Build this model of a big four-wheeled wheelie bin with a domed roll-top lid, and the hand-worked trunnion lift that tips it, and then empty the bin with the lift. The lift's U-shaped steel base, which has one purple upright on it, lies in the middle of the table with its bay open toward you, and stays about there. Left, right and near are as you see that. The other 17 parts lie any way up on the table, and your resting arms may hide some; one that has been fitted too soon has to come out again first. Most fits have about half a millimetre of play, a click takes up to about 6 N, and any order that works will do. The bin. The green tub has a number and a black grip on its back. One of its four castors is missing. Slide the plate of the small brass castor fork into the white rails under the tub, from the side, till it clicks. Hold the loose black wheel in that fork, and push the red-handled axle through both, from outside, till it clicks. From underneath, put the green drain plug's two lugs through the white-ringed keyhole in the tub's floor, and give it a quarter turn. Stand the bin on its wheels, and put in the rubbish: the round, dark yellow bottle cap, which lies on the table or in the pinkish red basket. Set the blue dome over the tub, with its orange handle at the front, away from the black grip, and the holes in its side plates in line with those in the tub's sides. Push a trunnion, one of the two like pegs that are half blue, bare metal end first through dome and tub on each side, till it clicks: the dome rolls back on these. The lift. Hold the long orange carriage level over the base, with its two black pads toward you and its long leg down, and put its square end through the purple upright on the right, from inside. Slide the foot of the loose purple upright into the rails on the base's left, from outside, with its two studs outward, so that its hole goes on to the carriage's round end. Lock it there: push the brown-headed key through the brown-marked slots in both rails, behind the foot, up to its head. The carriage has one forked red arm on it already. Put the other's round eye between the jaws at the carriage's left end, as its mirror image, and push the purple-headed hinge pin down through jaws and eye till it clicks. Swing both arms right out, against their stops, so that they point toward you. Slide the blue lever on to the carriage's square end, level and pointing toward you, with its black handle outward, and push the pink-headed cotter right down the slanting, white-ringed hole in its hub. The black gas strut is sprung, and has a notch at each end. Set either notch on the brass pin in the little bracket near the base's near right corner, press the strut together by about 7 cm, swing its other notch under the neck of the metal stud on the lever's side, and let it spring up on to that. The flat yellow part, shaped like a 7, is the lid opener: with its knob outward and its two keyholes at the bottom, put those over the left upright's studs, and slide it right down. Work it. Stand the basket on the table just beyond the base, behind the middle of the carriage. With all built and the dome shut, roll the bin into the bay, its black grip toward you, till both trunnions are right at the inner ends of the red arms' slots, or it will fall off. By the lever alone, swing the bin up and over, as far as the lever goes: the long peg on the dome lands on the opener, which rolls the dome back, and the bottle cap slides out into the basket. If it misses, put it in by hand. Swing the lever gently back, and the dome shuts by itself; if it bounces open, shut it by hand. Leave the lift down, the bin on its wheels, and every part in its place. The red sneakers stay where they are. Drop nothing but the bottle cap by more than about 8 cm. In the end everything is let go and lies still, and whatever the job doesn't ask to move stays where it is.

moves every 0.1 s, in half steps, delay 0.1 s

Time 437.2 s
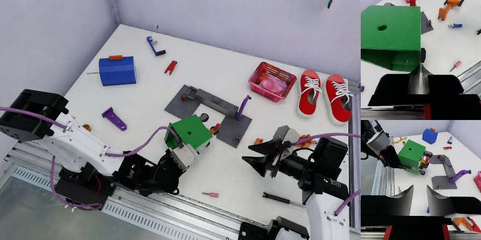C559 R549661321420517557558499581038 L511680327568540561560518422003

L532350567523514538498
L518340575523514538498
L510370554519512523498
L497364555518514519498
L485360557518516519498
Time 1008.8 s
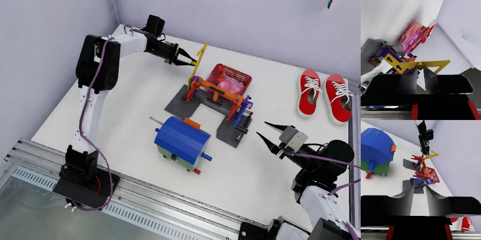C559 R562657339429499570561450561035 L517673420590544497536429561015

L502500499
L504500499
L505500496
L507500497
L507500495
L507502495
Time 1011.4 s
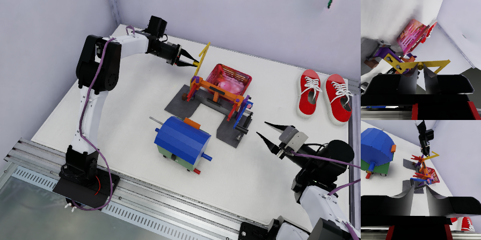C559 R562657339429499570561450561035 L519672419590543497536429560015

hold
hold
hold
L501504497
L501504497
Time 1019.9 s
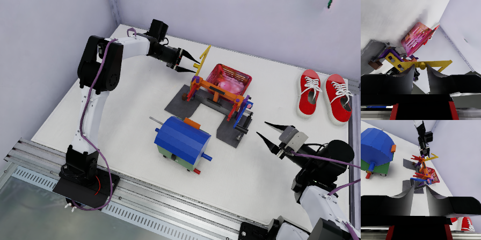C559 R562657339429499570561450561035 L519676418589546496538432563034

L497484510509500495500
L497484510509500495500
L497484510509500495500
L497484510509498496500
L497484510509498496500
L495484510509498496500
L495484510509498496500
L497484510507498497500
L495484510509498496500
L495484510509498496500
L495484510509498496500
L497484510509498496500
L495484510509498496500
L497484510507498497500
L497484510507498497500
L495484510507498497500
L497484510507498497500
L497486510507498497500
L495486510507498497500
L495484510507498497500
L497484510507498497500
L495484510507498497500
L497484510507498497500
L497484510507498497500
L495486510507498497500
L479482517507498497500
L461476521507498497500
L437468526507500497500
L415458530507498497500
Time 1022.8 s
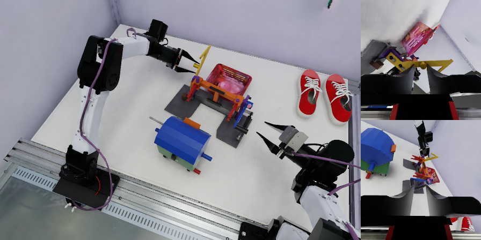C559 R562657339429499570561450561035 L518677418589546495538432562034

L421454528507498497500
L425442505518502508500
L433426481528506517500
L442404449540512526500
L448384430549512533500
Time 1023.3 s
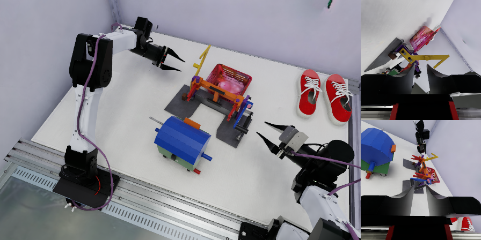C559 R562657339429499570561450561035 L504676419586550496542434562035

L458388418550510535492
L466412410543508535492
L477442410535508536494
L483462415531508535500
L482466419529506536500
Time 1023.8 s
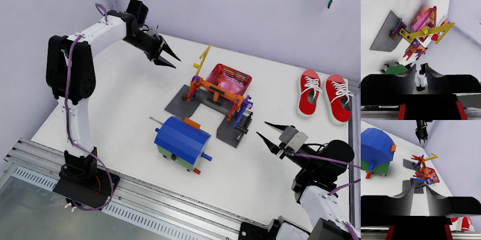C559 R562657339429499570561450561035 L500657404577564502557429541027

L482462424530504534500
L485456422534506532500
L485456422536506533500
L486462428534506532500
L486470428533506530500
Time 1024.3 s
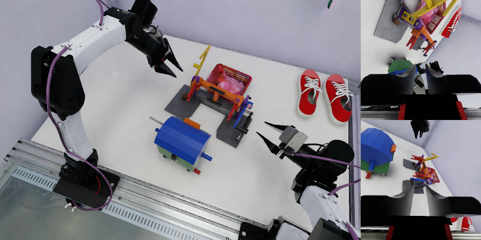C559 R562657339429499570561450561035 L501650385565576507573436523027

L484474429533506530500
L484476431532504528500
L485474427533506526500
L483476427535504525500
L482480425535504523500
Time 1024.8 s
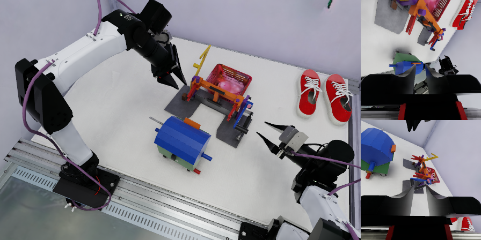C559 R562657339429499570561450561035 L503646368554583512583445505027

L481484456528498517500
L478486459529496515500
L477488457530494512500
L477488440533496513500
L482482453528496506500
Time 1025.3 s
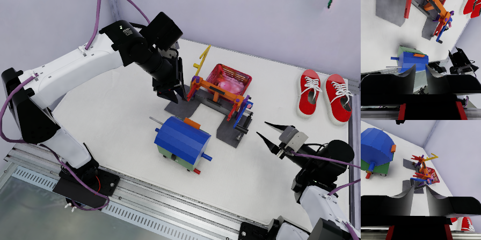C559 R562657339429499570561450561035 L503645352547586518588454489027

L479482461532494505500
L475488462534492504500
L475494450539494507500
L474492437542496503500
L473492446548494501500
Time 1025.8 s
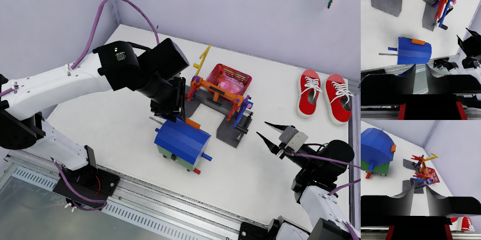C559 R562657339429499570561450561035 L501644335546585525588461472027

L474494465544488498500
L473502469551488498500
L473508474554486496500
L477506491547484495500
L480512497550486492500
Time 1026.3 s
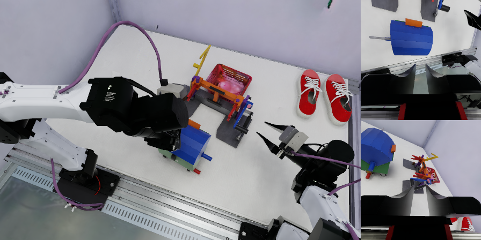C559 R562657339429499570561450561035 L498648320546581538585472456027

L481518507553484488500
L481542505558488491500
L484552504557490491500
L494536524545486489500
L503530531541486484500
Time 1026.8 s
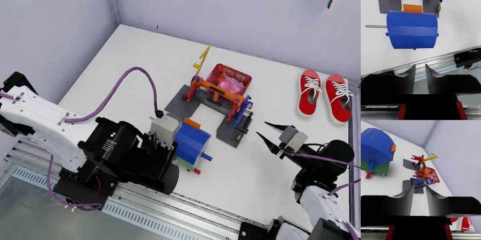C559 R562657339429499570561450561035 L492660313544570556584490446027

L508520531535488480500
L508518527533490481500
L511518524530492482500
L516510524527492481500
L514506525525494482500
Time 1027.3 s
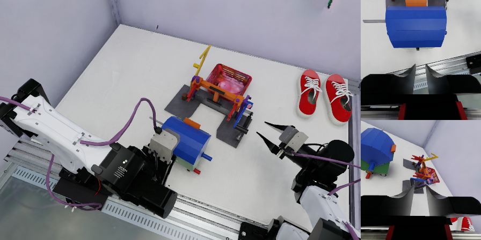C559 R562657339429499570561450561035 L491667313544563564584497446027

L513500523523494483500
L513498523521494483500
L513496523521494483500
L511498524521494483500
L510496522520496484500
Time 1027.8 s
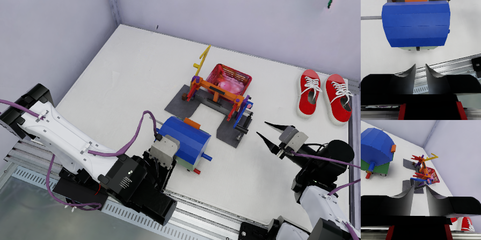C559 R562657339429499570561450561035 L491671314544559568584500446027

L510494522520496484500
L510486522517496483500
L512482521515496484500
L510480522515496484500
L510480522515496484500
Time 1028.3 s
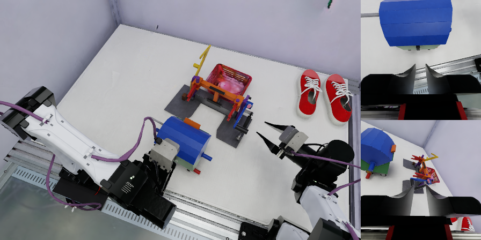C559 R562657339429499570561450561035 L491673314544558569584500446027

L510480522516496485500
L509480522514496486500
L510480522514496486500
L510480522514496486500
L510480522514496486500
L509480522514496486500
L509480522514494486500
L508482521514496486500
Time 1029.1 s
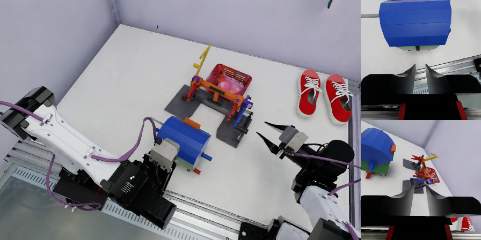C559 R562657339429499570561450561036 L492673314545557569584500446027

L507482519512496487500
L507484519513496489500
L507484519513496489500
L507484519513496489500
L506484517513496489500
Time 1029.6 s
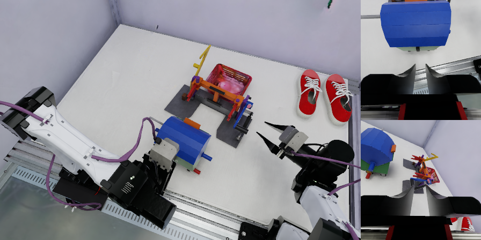C559 R562657339429499570561450561036 L492672314545556570584499446027

L506484517511496489500
L506484517511496489500
L505484518511498489500
L505484518511498489500
L505484518512498491500
L506482517511498489500
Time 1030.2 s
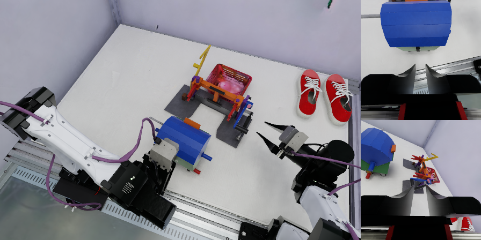C559 R562657339429499570561450561036 L492673314545556570585499447027

L506480517511498489500
L506482517511498489500
L507482519511498489500
L508484521511498489500
L509486524513498489500
L511488528514498491500
L512488532514498491500
L513486536514498491500
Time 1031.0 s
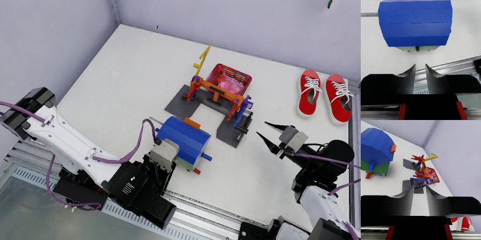C559 R562657339429499570561450561036 L492674314545556570584499446027

L513484534513498489500
L512482532513500489500
L513480534513500489500
L512478532512498487500
L512478532512498487500
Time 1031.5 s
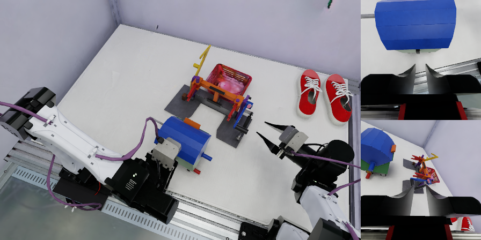C559 R562657339429499570561450561036 L493676317545556570584500446027

L511478530512498487500
L509478529513498489500
L509476529513496489500
L507474525513496489500
L507474525513496489500
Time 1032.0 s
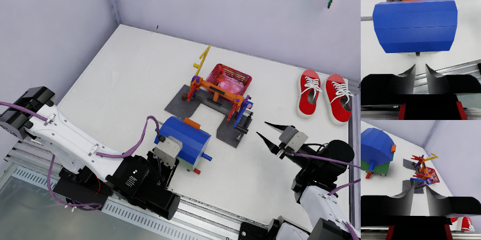C559 R562657339429499570561450561036 L494677318546555570584500445027

L505476524513496489500
L505476524513496489500
L503476525513496489500
L503476525511496489500
L503476525511496489500
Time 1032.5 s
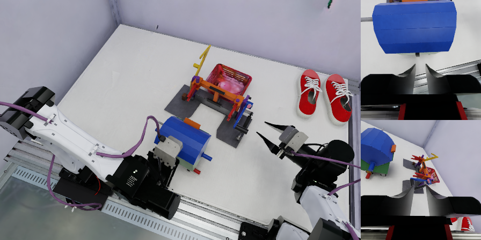C559 R562657339429499570561450561036 L494677318546555570584500445027

L505474524511496489500
L504474522511496489500
L502474523511496489500
L502474523511496489500
L502474523511496489500
L502474523511496489500
L502474523511496489500
L502476523511496489500
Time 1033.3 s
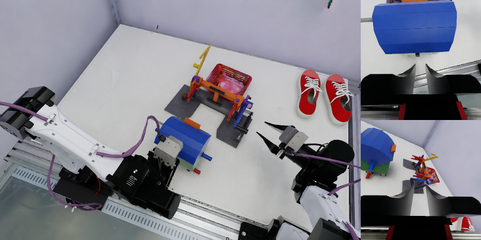C559 R562657339429499570561450561036 L494676318546555570584500445027

L503478520511496489500
L504484516510496492500
L502490512507498495500
L502492510507498495500
L502492510505498496500
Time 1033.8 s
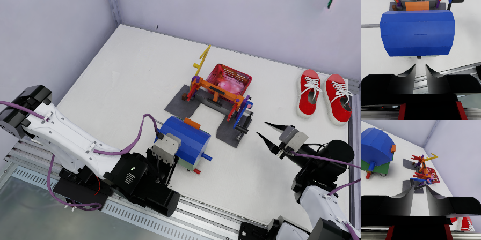C559 R562657339429499570561450561036 L495674320547552572584498446027

L502492510505498496500
L503490507505498496500
L503492507505498496500
L501492508505498496500
L503492507505498496500
L503492507505498496500
L503492507505498496500
L503492507505498496500
L503492507505498496500
L503492507505498496500
L502494506
L501496504
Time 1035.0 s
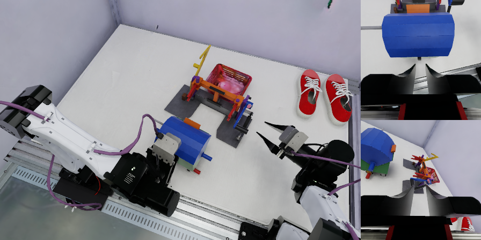C559 R562657339429499570561450561036 L495674321547550573584499446027

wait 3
L501500502
L501502504
L503504507
L504506509
L506506511
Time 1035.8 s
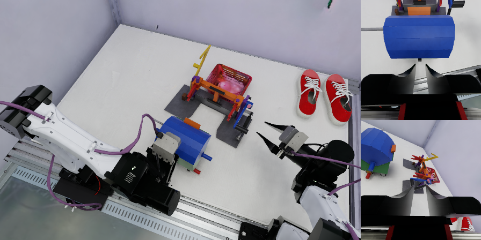C559 R562657339429499570561450561036 L495674322547549574585499447027

L508504510
L508504510
L508506510
L509506507
L508506505
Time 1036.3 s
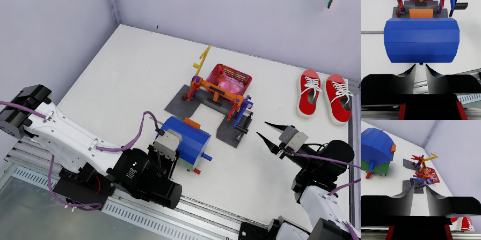C559 R562657339429499570561450561036 L496675325546548575585499448027

L509506501
L506506500
L503504497
L503504497
L502502495
